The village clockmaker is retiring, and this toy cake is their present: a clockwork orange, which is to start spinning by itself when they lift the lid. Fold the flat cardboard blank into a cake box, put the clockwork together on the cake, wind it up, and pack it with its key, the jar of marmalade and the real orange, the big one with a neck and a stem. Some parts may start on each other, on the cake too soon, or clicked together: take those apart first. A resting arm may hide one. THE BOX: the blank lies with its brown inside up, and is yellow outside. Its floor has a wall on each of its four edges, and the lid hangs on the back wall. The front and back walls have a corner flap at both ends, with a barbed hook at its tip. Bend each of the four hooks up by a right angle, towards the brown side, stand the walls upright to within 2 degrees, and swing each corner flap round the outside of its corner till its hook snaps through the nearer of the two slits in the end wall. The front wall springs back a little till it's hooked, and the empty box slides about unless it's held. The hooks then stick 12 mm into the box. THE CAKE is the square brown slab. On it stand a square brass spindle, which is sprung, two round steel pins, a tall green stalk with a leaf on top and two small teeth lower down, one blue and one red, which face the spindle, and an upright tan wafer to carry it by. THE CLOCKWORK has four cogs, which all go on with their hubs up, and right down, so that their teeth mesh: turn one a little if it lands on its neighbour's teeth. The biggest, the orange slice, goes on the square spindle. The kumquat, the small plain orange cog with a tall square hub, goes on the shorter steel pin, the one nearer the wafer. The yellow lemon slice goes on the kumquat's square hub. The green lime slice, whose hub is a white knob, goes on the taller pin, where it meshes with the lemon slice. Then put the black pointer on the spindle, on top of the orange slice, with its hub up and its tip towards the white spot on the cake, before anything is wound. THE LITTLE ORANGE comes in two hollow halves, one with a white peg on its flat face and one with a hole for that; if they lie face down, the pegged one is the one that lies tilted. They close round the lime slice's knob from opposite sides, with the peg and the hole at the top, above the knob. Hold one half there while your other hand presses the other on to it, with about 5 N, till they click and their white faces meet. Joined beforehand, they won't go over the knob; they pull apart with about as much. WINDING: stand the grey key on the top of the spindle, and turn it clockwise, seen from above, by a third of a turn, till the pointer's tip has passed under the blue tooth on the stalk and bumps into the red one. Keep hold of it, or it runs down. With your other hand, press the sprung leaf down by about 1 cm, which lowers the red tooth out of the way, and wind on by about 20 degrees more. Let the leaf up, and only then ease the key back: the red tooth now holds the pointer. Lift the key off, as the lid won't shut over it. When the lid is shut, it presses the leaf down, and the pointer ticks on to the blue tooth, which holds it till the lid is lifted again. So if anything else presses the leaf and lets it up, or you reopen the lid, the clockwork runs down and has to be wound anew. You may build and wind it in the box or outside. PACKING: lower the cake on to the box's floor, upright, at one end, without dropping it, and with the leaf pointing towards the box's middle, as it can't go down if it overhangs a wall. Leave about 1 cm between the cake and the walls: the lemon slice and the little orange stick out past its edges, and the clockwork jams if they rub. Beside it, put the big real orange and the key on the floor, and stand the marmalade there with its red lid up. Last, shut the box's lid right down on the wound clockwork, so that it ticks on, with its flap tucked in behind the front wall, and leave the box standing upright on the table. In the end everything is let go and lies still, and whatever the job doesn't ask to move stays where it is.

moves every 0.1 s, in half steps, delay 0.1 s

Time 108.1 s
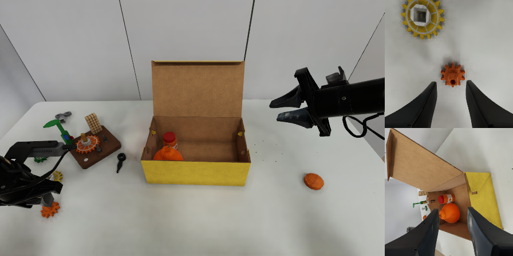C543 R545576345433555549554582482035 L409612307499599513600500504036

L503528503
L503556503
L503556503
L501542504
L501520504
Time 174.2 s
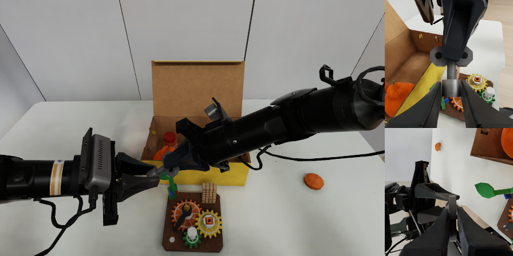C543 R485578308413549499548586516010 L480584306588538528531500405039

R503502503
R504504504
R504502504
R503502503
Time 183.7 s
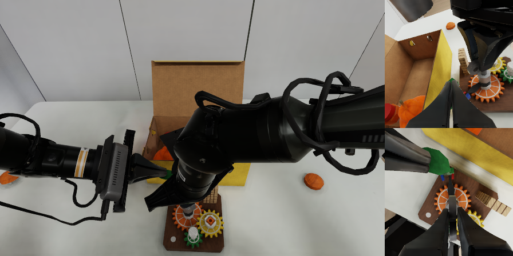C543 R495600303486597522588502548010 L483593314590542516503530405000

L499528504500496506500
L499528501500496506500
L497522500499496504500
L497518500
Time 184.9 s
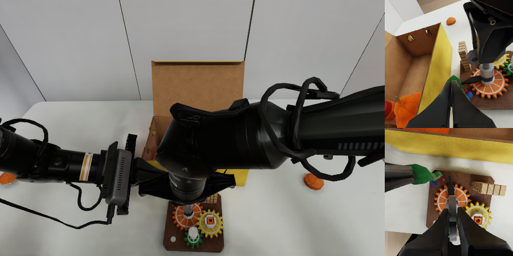C543 R495600303496597525599502511010 L483596315589542517504531405000

L499490499
L501474499
L501460499499500499500
L503452497
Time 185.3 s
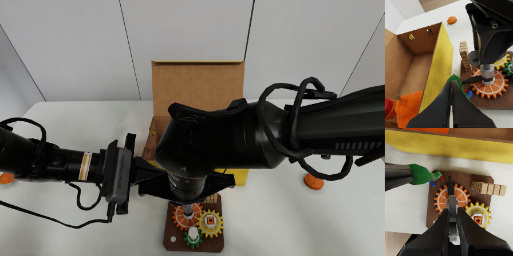C543 R495600303496597525599501511010 L482594315589543518505529405000

L503464500
L503476500
L483484497
L463484494
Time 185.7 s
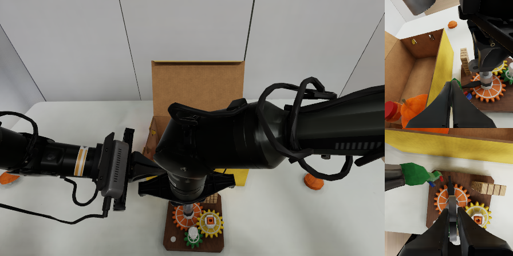C543 R495600303496597525599501511010 L482591314589543517504529404000

R500502500500486500490 L448482490
R500502500500472500490 L441482486
R499502499500458500490 L442482482
R500502497500452500490 L443484480
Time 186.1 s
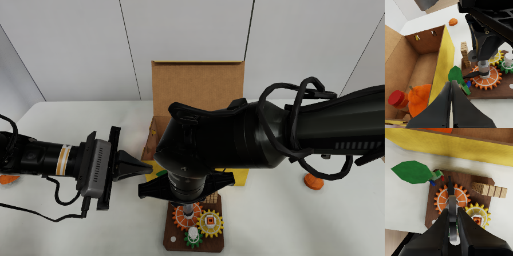C543 R495600303495597524598500521010 L473589314588543518505530405000

R501502496500452500490 L463486483
R500502497501452501490 L482490487
R501502496500466503490 L494490492
R503502497500480503490 L499492493
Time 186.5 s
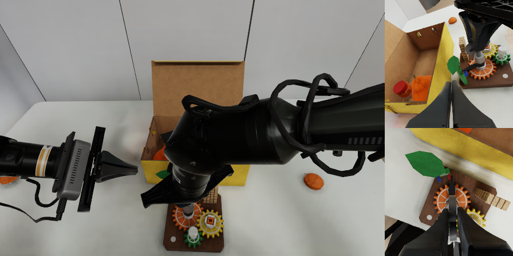C543 R495600303489597522590500543010 L468588312589543518504530405000

R503492497499492501490 L501492493
R503480497 L500492494
R503466497 L500492494
R500454497 L500492494
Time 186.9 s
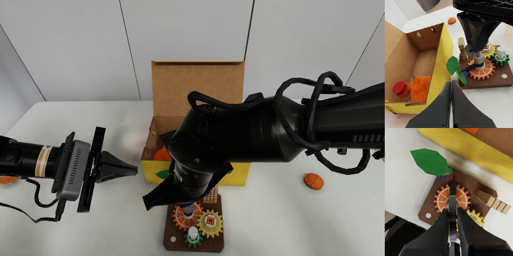C543 R495599303489597521589500545010 L468588312589543517504530405000

R499442499 L500492494
R497436500503496506490 L500492494
R496448501504496507490 L501492496
R493462504504496507490 L500496497
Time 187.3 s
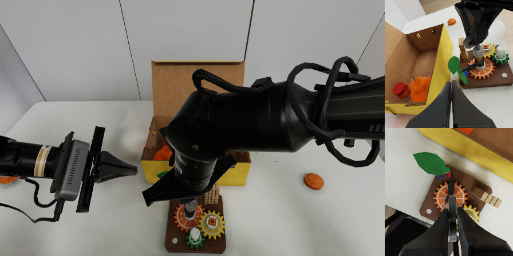C543 R497594302491598519589499545010 L468588312589542517504530405000

R490472504504496507490
R489474506504496507490
R489476506506498508490
R490476504506498508490
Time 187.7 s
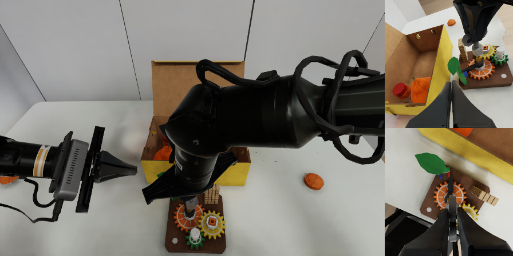C543 R496593302491598520589499545010 L468587312589542517504530405000

R490478504504498507490
R492478503504498507490
R492478503504496507490
R490478504506498508490
R490478504504498507490
R490478504504498507490
R492478503504496507490
R490478504504498507490
R490478504504498507490
R490478504504498507490
R490478504506498508490
R490478504506498508490
R490480504504498507490
R492482503503498506490
R492484503503498506490
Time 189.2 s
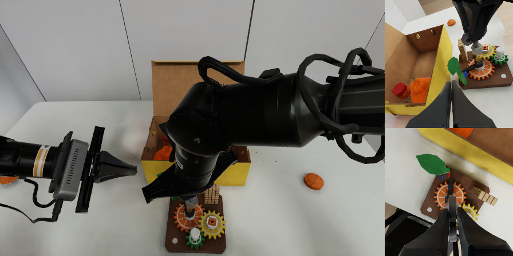C543 R496592302490597520589500545010 L468587312589542517504530405000

R492484503503498506490
R493484501503498506490
R493484501503498506490
R493484501503498506490
R497464511504502507490 L479504504487472501514
R500444520504506507490 L456510510476442501512
R510438552507520510490 L435516517467418501523
R521444581509534511490 L424520528466408500515
R527454612511548514490 L417520530465406496523
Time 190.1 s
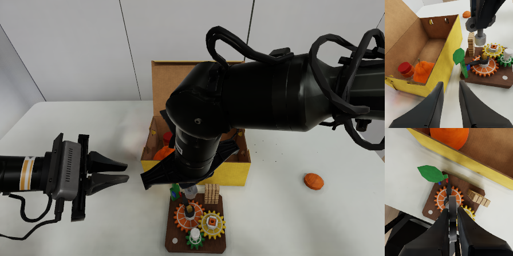C543 R497586308490597523593501538010 L461589312579547540537516408026

R527460631513556516490 L412520528465406493516
R509472641513554516490 L408520527465406487524
R490482643513550516490 L404522526465406485517
R469492633514542514490 L402522521465408479519
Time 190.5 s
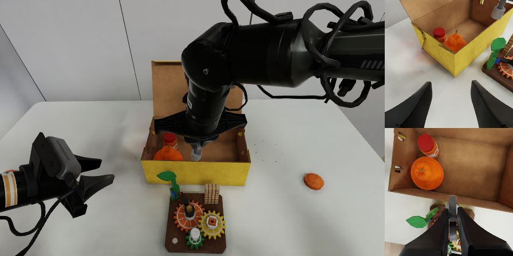C543 R499582331491595531599507508010 L448591315554553565578498437056

R455496625514536514490 L401522520465408476512
R456498600513528513490 L407522517466410472507
R463496582513522513490 L408522516466412469500
R480492548509512508490 L411522513467412465500
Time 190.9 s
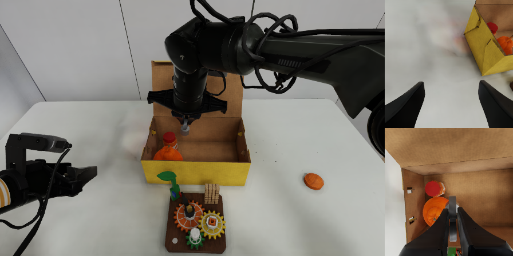C543 R493584346491592537599513492010 L434594318530560575595480478068

R492490525507506504490 L412520511467414462500
R499488513 L415514514472414460500
R500486508 L419512516473414459500
R500486508 L421514514474414458500
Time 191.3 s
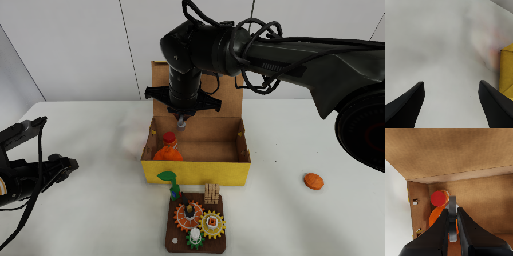C543 R491584350491592539598515488010 L420597320505569572585459534068

R500486508 L424518511474414458500
R500486508 L426518509476416456500
R500488508 L429518506477416455500
R500488508 L434518507479416453500
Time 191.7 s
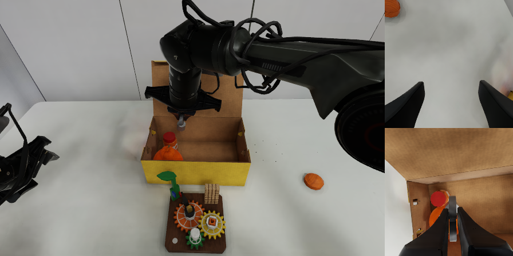C543 R491584350491591539598515488010 L408599322491578562548449571068

R499488507 L435520506480416452500
R499488507 L436518504480416452500
R500490506 L439518504483418452500
R500492506 L442518504486418449500
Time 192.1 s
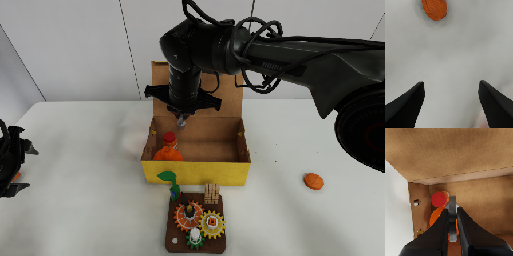C543 R491584350491591540598515488010 L397601323486586549496450587068

R500492506 L443518506487418448500
R500492506 L445516504489418446500
R499492504 L446516506490420445500
R499492504 L449516506494420443500
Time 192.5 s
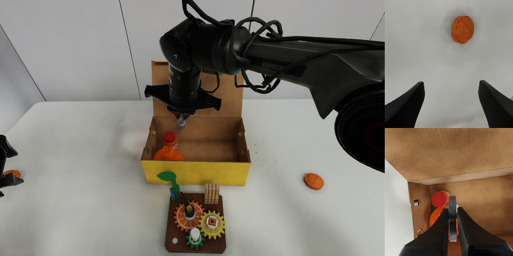C543 R491584350491591540598515488010 L386603324489592538445463574068

R500492506 L452516506496422442500
R500492506 L453514507497424441500
R500492506 L455512509498424439500
R500492506 L453514510501426436500
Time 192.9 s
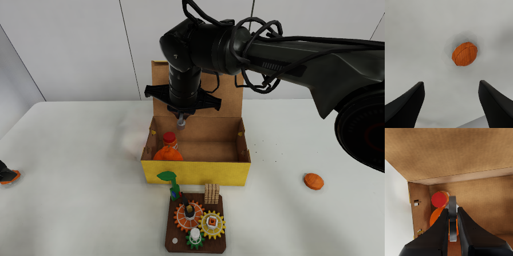C543 R491584350491591540598515488010 L376605325501594535410485541068

R500492506 L453514513503428435500
R500494503 L468526516503446449500
R500494503 L486538517503466463500
R499496501 L500530514501484479500
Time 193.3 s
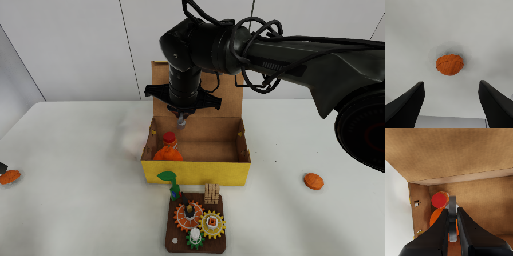C543 R491583351491591540598515488010 L368609327512591539401510506068

R499496501 L507516510501496487500
R499494501 L507502510501500493500
R499496501 L504498507
R499496501 L506498506
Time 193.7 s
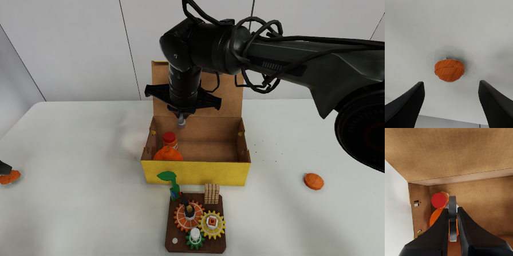C543 R491583351491591540598515488010 L368611328514591539401514504068

R499494501 L506500506
R499496501 L506500506
R499496501 L506500506
R499496501 L507500504
R499496501 L507500504
R499494501 L507498504
R499496501 L506500503
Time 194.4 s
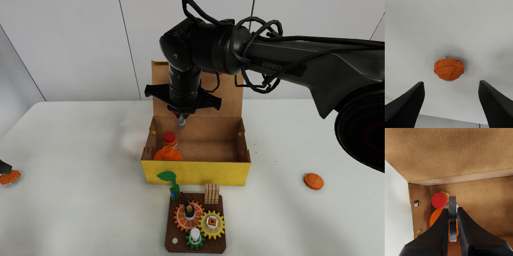C543 R491583351491591540598515488010 L368611328514591540401514504068

R499496501 L506500503
R499496501 L507500501
R499496501 L506500503
R499496501 L506500503
R499496501 L507500501
R499496501 L507500501
R499496501 L507500501
R499496501 L507500501
L507500501
L506500503
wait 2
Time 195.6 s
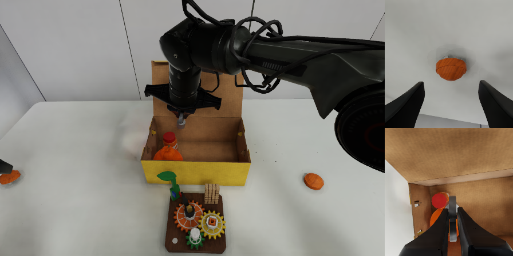C543 R491583351491591540598515488010 L369611328516590540401516504068

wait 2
R497508503496502499490
R496518507492504494490
R497540506486504489490
R503568497480502486490
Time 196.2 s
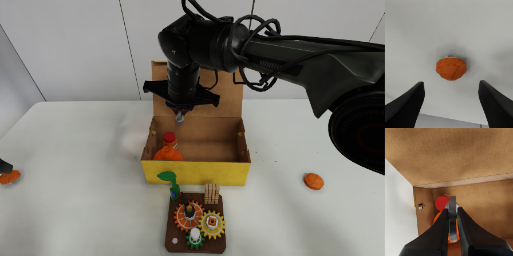C543 R489583353491591541598515487010 L369611329516590540401516504068

R504586490482500487490
R504592490486498492490
R503592492486498492490
R499594493484500490490
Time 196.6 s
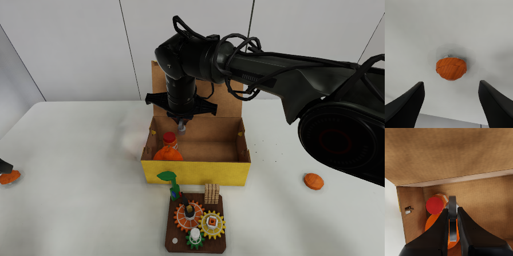C543 R490594353496593535599510486010 L369611329516590540401516504068

R497590494482500487490
R497582494482500487490
R500564492484500490490
R504554490487498493490
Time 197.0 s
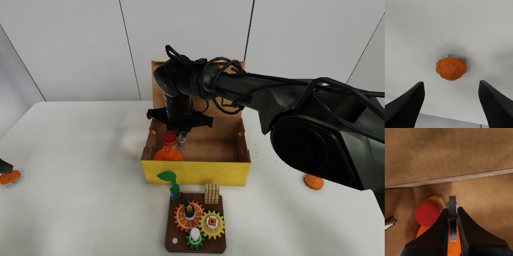C543 R489605354500595530599504485010 L369611329516590540401516504068

R506544489492498494490
R504538490493498496490
R503532489494500497490
R503528492494500497490
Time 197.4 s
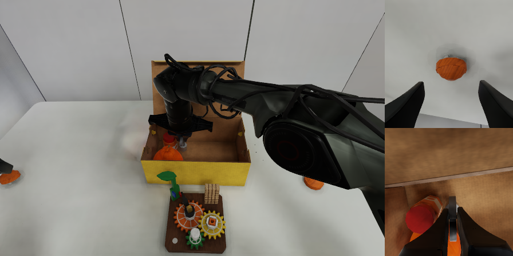C543 R490608354501596528599503485010 L369611329516590540401516504068

R503526489494500497514
R504522490494500497508
R504522490494500497505
R504520490494500497500
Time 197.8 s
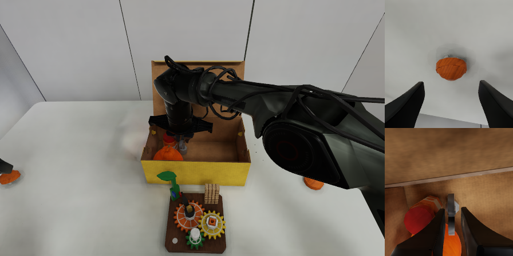C543 R490609354501596528599503485018 L369611329516590540401516504068

R504520490494500497500
R504522490494500497500
R503520492494500497500
R501516493
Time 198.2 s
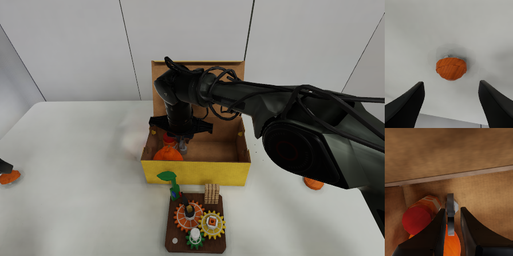C543 R490610353502596527599502485018 L369611329516590540401516504068

R500510494
R500508494
R500506494
R500506494
R501506496
R501506496
R501506496
R501506496
R500508494
R500506494
R501506496
R501506496
R501506496
R501506496
R501506496
R501506496
R501504496
R501504496
R503504497
R503504497
R501504496
R501504496
R501504496
R503504497
R500496497 L501514504
R497488497 L504528510
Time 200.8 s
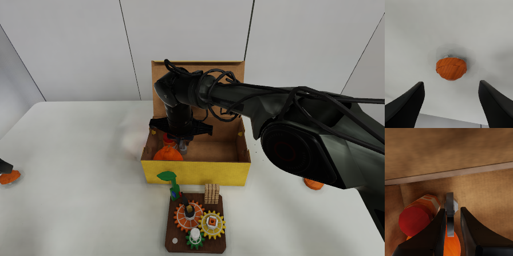C543 R490611353502596526599502485018 L369612329516590539401516504068

R497458497501500501500 L504538513
R497430497504498504500 L504542516
R511416491503502506505 L503538514
R524406487501506510505 L503536511
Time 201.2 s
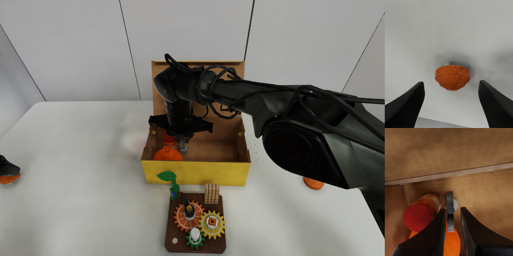C543 R490605353501596527599504484019 L370618331517590540402517504068

R564424476492524520522 L503524506
R600448464483538525520 L501514501
R624466460477554531530 L501506499500500503460
R624468463480564537521 L500506497500500503460
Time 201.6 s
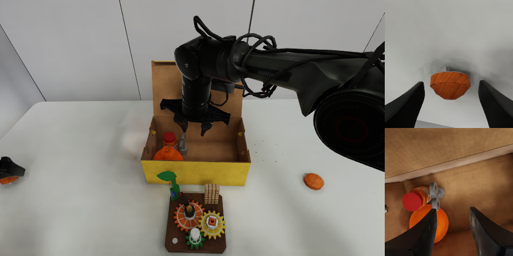C543 R504595347495598520594512467050 L370620332517590540402517504055

R622468460483570540518 L524500484499530504460
R620472462485574541508 L547492473499558504460
R620484462487580541500 L561494467497582503460
R619494463487584538500 L564494465497592503460
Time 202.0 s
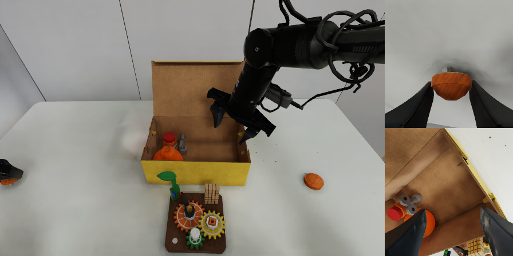C543 R523591341483598514573522435067 L374620330523590537403516520045

R614508464487586535500 L554496469499594504490
R612516467487586533500 L548498472499594504490
R607526469486588531500 L544502470497594503490
R603532470487588530500 L544502470497594503490
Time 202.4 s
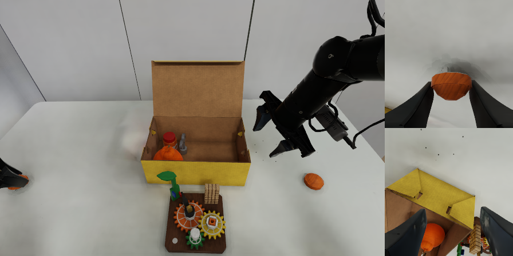C543 R545594334473595517523524406067 L383619326538590519429515569045

R599538472486588528500 L528510477499564501490
R596542474486588525500 L516516484499534501490
R595542476486590525500 L504514490499512501490
R595544476486590523500 L499508493499506501490
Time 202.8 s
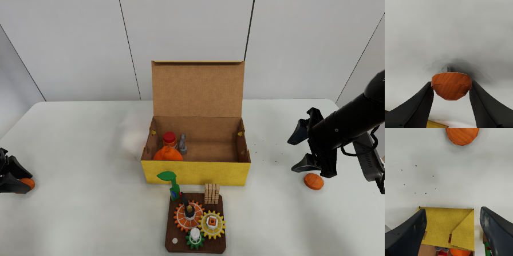C543 R560600329470593522478515404067 L387620323542590509450515585045

R593544477487588521500 L497506494500504503518
R590546477489586520500 L497504494500504503518
R561550487490562516500 L496498496497484511516
R531556497493540510500 L496492496496464521500
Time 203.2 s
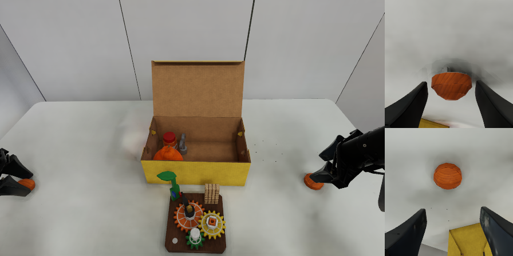C543 R577608326473591531431503428067 L387620323542590509449515585061

R510540501496518504500 L494494497496450527500
R503522500497508503500 L493496499497444531500
R499510499 L492500500499442533500
R497506497 L490500499499440533500
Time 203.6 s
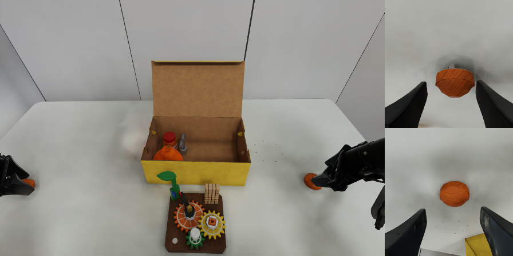C543 R579612326474591532425501434067 L388619323525596516426508566061

R497506497 L490506499499460524500
R497504497 L492512500500478514500
R497504497 L492510500501494507500
R497504497 L496506499
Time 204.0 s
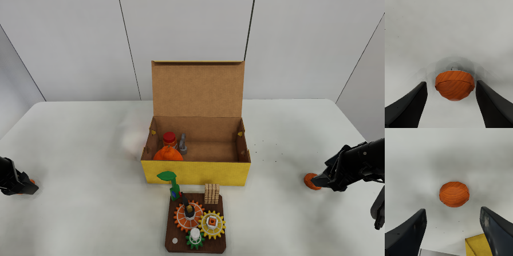C543 R579613326474591532425501434067 L387620323513597518415502553061

R497504497 L497506497501500504460
R497504497 L499506496500500503460
R497504497 L499506496500500503460
R497504497 L499506496500500503460
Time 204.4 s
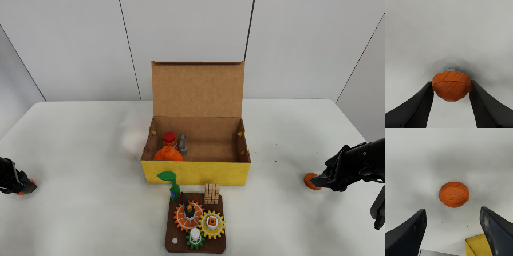C543 R579613326474591532425501434067 L387620323513597518415501553045

R497502497 L499504496500500503460
L499504496500500503460
L503484494500504503490
L508460491500508506490
L528458486503532517490
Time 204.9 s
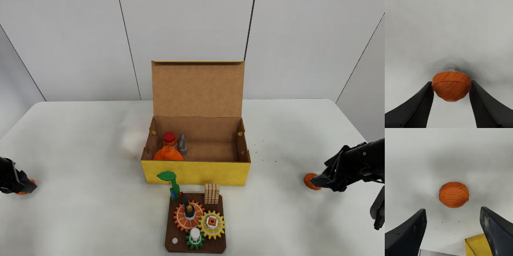C543 R578613326474591531425501434067 L387618324512597519415500553045

L547468479504554527490
L561484473507572535490
L561492476510582541490
L557492480516588541490
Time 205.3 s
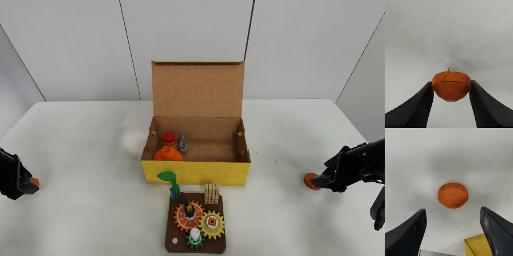C543 R578613326473591531425501434067 L397614319505598518438489578045

L557490483517590540490
L558488484518590538490
L559488486520590537490
L559488486521590535490
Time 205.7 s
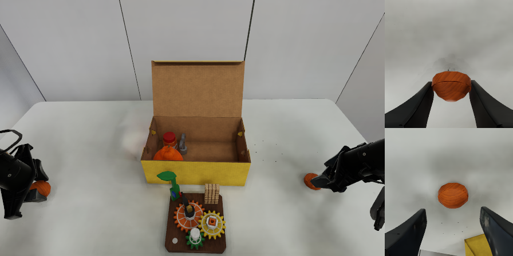C543 R578613326473591531425501434067 L407613315497597525485475596045

L562488486523592534490
L565488486526592531490
L568488489526592528490
L569488487527592527490
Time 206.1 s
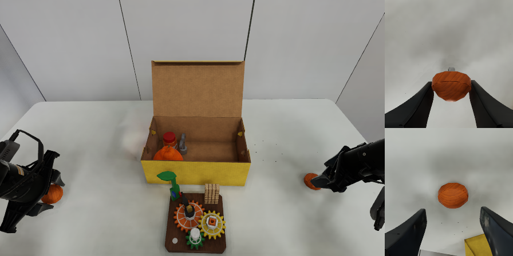C543 R578613326473591531425501434067 L417613311497593537536467587045

L571488486527594527490
L576486483531594525490
L581484484533594524490
L586482484534594520490
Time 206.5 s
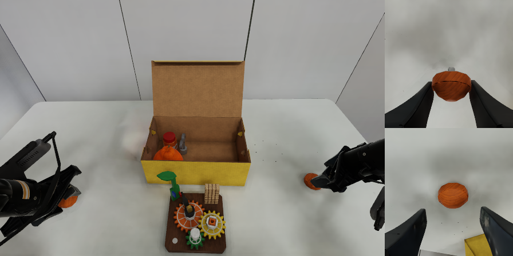C543 R578613326473591531425501434067 L428611308508588547578465553045

L588482483535592518490
L590482480535592515490
L593482477537594514490
L596482474537596511490
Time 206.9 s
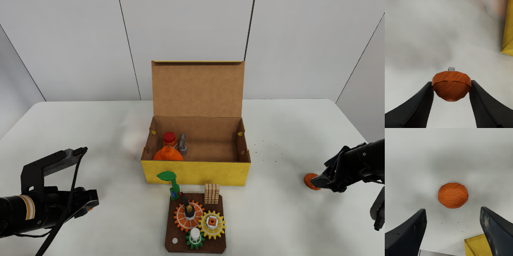C543 R578613326473591531425501434067 L441610304525581553595469504045

L600482470537596508490
L605484466534596506490
L606484462534596503490
L606484459534594497490
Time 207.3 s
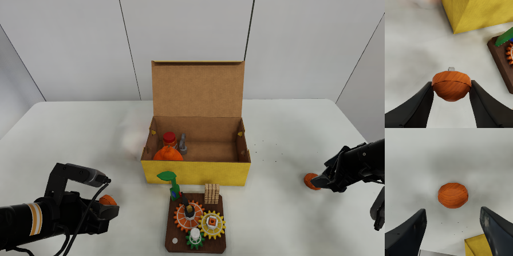C543 R578613326473591531425501434067 L455608301547574548585477452045

L609482459533596493490
L609478462534596486490
L609476462534596483490
L606476459534594477490
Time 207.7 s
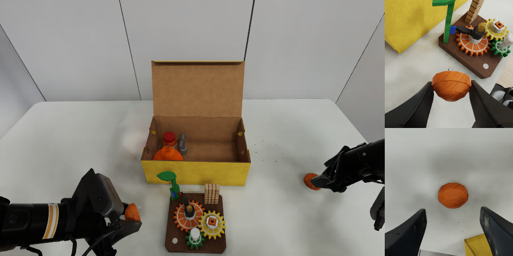C543 R578613326473591531425501434067 L469607296567567532554485418045

L602476457532590473490
L589480459527576473490
L578484462521562476490
L565496472511540483490
